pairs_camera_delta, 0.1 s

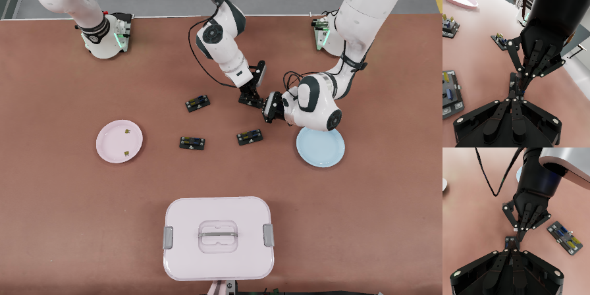R 139 -206 1112, 48 39 79, -34 91 -24, 3. L 160 -173 1125, -54 -26 80, 29 -95 -11, 0. Camera 1034, -2 -35 -94

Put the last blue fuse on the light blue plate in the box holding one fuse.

R: position x=+0 y=+0 z=+3 rotation rx=+0.0 ry=+0.0 rz=-0.1 grip=-3 | L: position x=+0 y=-1 z=+6 rotation rx=-0.1 ry=+0.2 rz=+0.2 grip=-1
